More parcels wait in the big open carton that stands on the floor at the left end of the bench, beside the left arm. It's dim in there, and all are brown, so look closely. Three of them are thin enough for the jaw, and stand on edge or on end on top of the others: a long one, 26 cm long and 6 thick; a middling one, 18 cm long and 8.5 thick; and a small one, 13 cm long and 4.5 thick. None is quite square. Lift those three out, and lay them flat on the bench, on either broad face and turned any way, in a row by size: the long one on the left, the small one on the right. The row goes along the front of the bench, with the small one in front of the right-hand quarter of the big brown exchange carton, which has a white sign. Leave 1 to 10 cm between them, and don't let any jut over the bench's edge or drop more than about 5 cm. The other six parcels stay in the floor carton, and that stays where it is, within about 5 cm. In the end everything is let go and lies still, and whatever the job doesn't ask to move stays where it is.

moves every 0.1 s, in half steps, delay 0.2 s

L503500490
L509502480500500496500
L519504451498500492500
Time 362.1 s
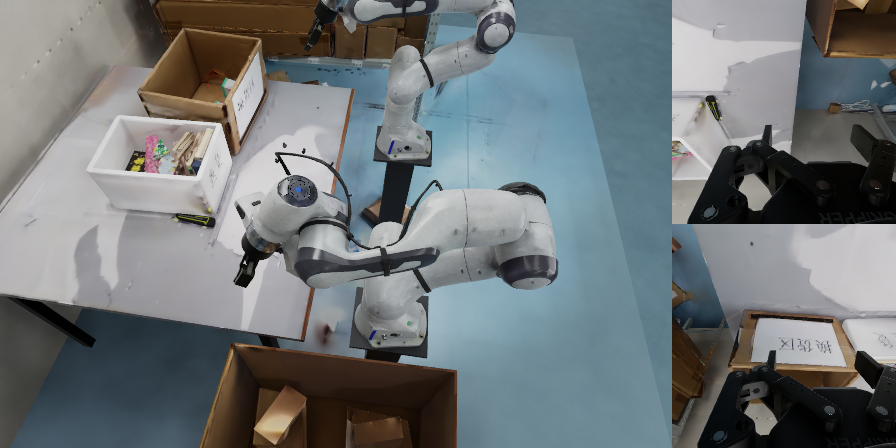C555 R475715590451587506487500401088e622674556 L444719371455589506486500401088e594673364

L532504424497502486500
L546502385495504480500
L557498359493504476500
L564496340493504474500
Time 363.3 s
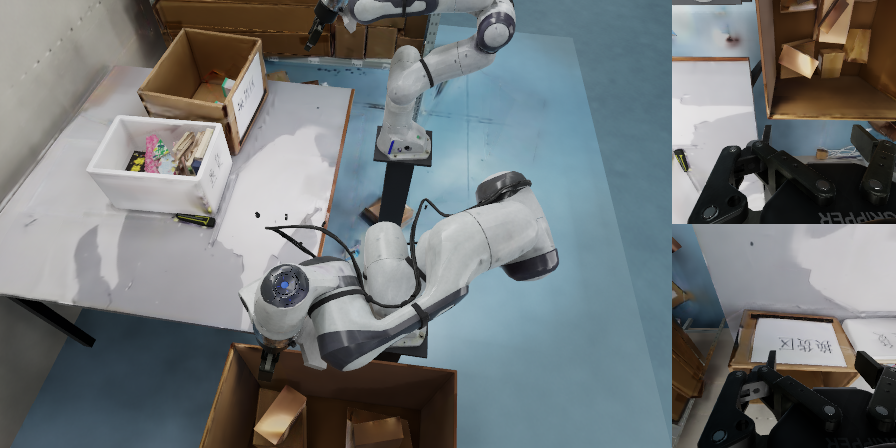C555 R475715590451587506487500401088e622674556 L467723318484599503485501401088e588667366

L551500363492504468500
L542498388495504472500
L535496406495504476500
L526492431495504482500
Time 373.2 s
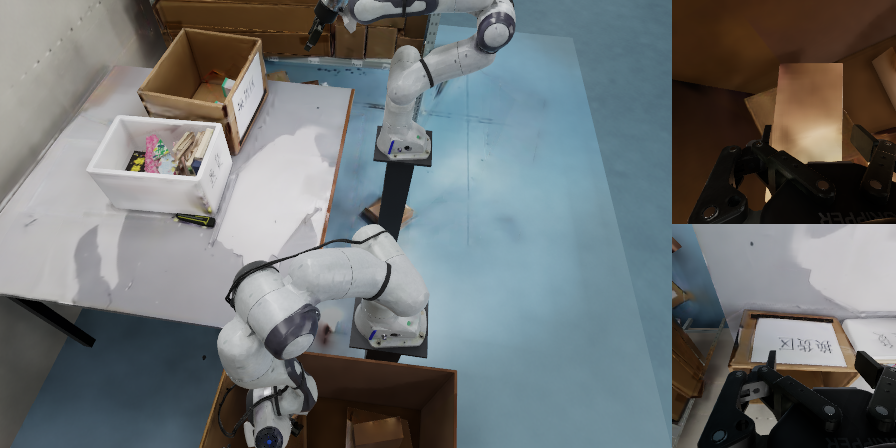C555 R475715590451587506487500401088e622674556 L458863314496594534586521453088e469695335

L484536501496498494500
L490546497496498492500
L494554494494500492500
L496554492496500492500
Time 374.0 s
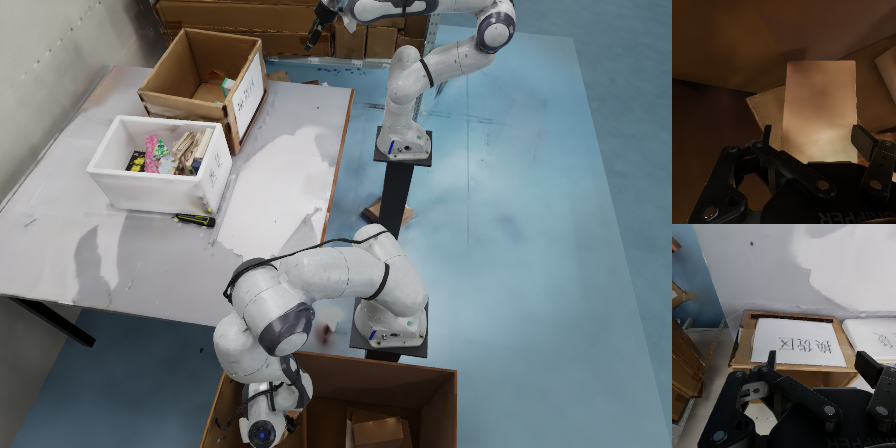C555 R475715590451587506487500401088e622674556 L455865316499595532586517452088e466697338

L506552492487508475500
L507554490487508477500
L507554488489506483500
L507550488491504488500
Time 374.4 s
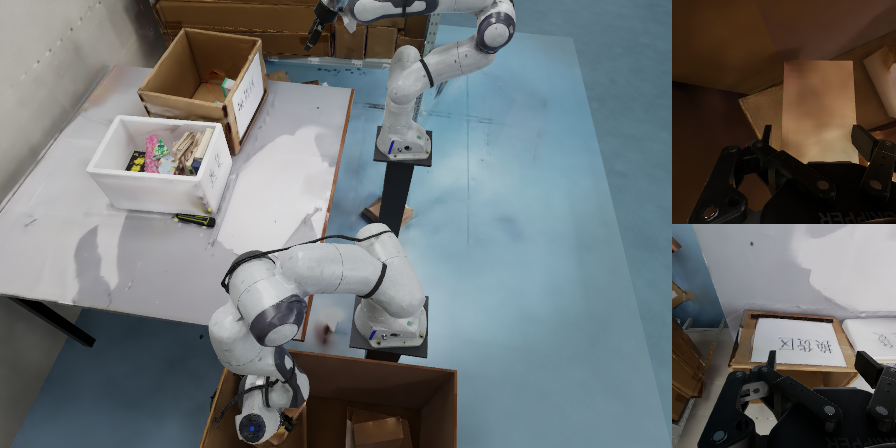C555 R475715590451587506487500401088e622674556 L455866316507596527586508450088e463699343

L505546488494504492500
L505544488496502492500
L505544488498502492500
L505544488498502494500
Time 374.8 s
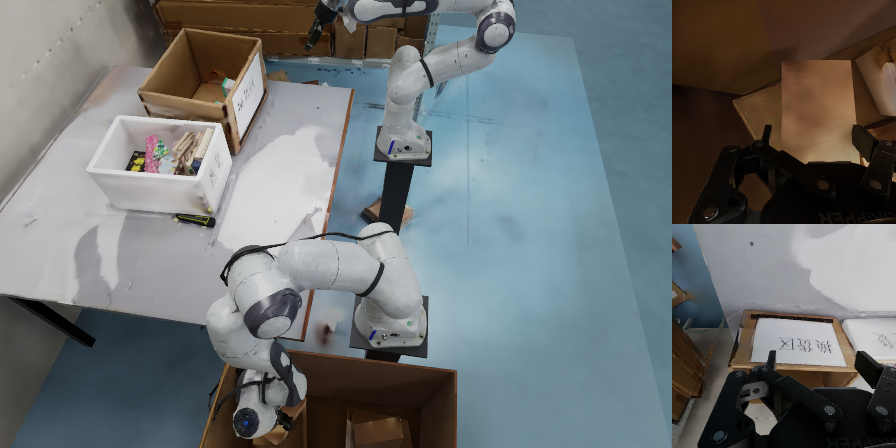C555 R475715590451587506487500401088e622674556 L455867316511596524586503448088e461701347

L505544488498502494500
L505544488498502494500
L505544488498502494500
L503510488500502498500
L501474490502500500500
L505470486506498508500
L509470486511496517500
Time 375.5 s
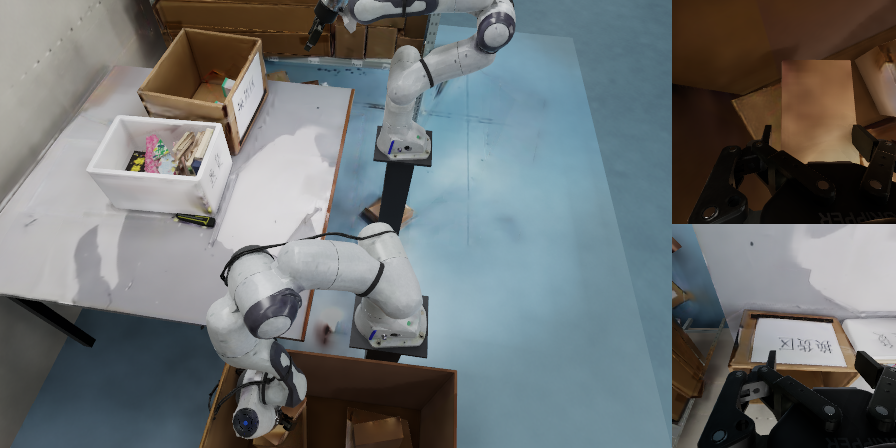C555 R475715590451587506487500401088e622674556 L455867316511596524586503449088e461700347

L519478485517494523500
L525488485522492529500
L520496491517494523500
L508506496513496515500
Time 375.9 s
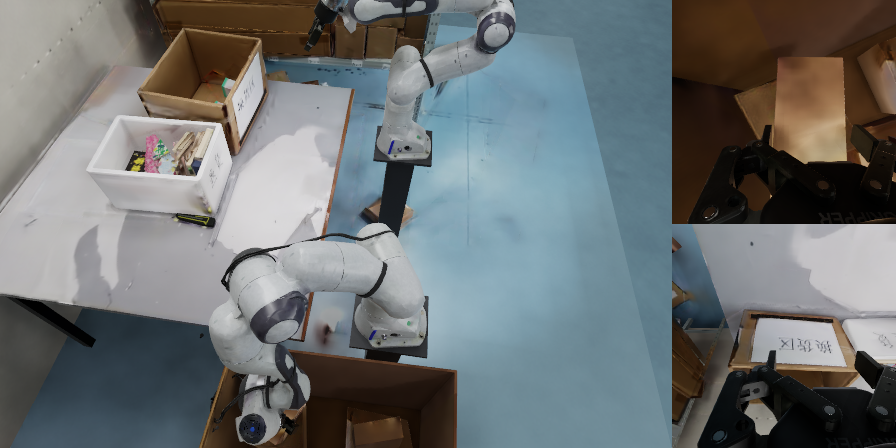C555 R475715590451587506487500401088e622674556 L457863313505596527586510451088e464697342

L498514504506498508500
L489514513504500504500
L487520513
L488524509
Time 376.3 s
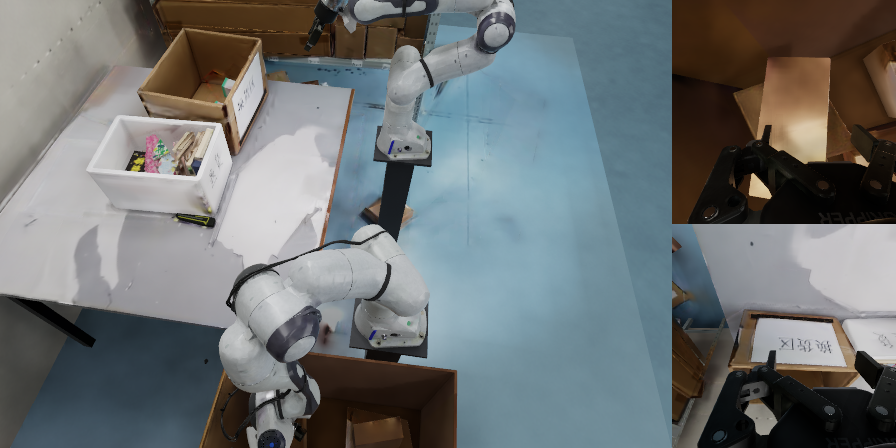C555 R475715590451587506487500401088e622674556 L461863311497595532587518454088e470696333

L492530502
L494534500
L494534500
L492536500
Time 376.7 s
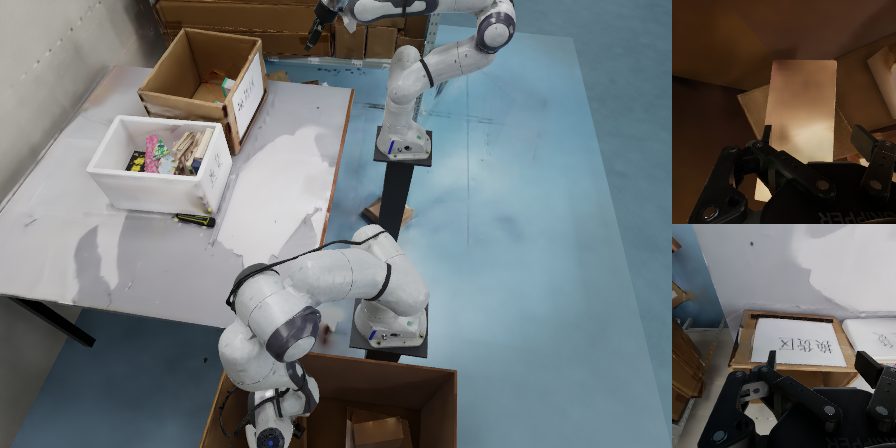C555 R475715590451587506487500401088e622674556 L460863312497594533587519454088e469696334

L492534498
L492534496
L494532496
L494532494
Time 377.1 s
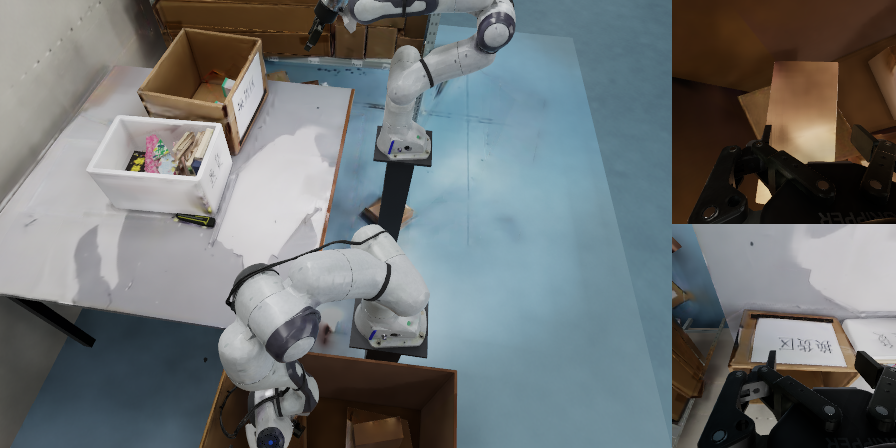C555 R475715590451587506487500401088e622674556 L459864313497594533587519454088e469696333

L494532494
L494532494
L494530496
L498524496
L500514494
L500502496
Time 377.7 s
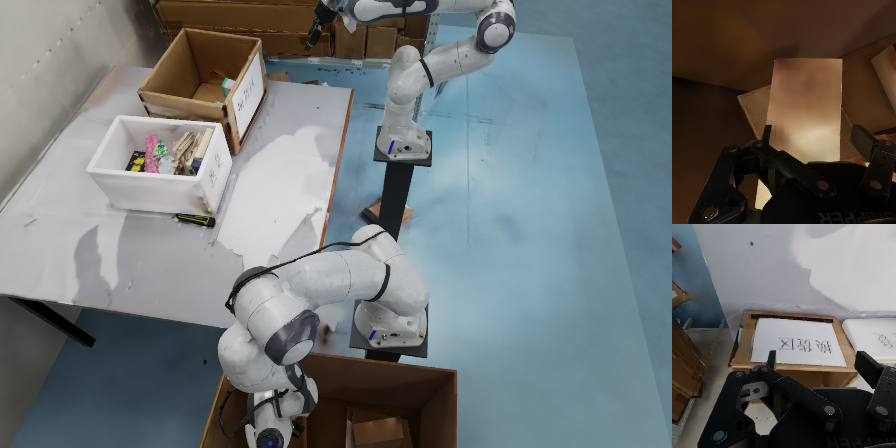C555 R475715590451587506487500401088e622674556 L459867313497594534586519454088e469699333

L500496496
L500496496
L500494496
L500494498
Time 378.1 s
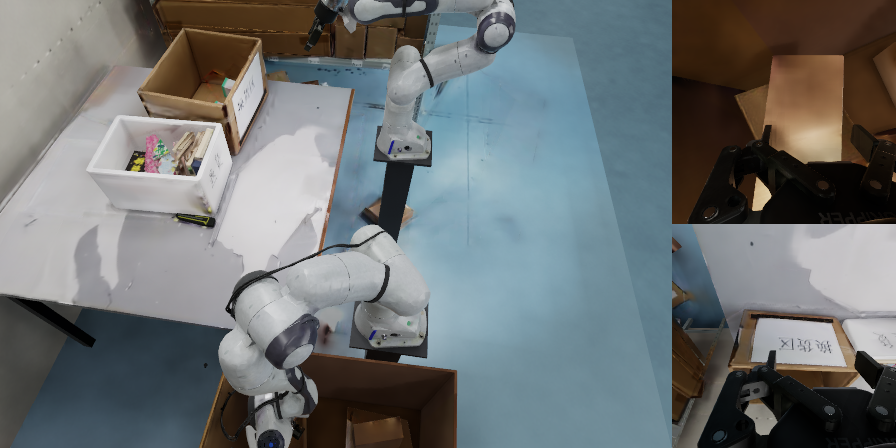C555 R475715590451587506487500401088e622674556 L459868313496594534586520454088e469700332

L500494498
L500494498
L500494500
L500494500
L500494500
L500494500
L500494500
L500496500
L500496502
L500496502
L502496502
L496496506
L493494510
L487494513
L485496517
L483498521
L481500521500500496500
